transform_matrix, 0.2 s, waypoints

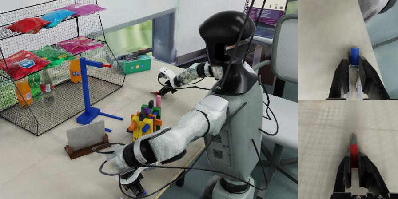R 411 -305 11, 73 5 -68, 6 -100 -1, 13. L 141 254 14, -14 -33 -93, -92 38 0, 14. Camera -261 819 710, 48 -73 -49, -84 -55 0
right matrix: 0.684 0.062 0.727 0.411 0.035 -0.998 0.053 -0.305 0.729 -0.011 -0.684 0.011; gripper: 0.013
left matrix: -0.357 -0.924 -0.137 0.141 -0.862 0.383 -0.331 0.254 0.358 0.000 -0.934 0.014; gripper: 0.014

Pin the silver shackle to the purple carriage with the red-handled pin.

right matrix: 0.683 0.060 0.728 0.411 0.036 -0.998 0.049 -0.304 0.729 -0.008 -0.684 0.011; gripper: 0.005
left gripper: 0.006
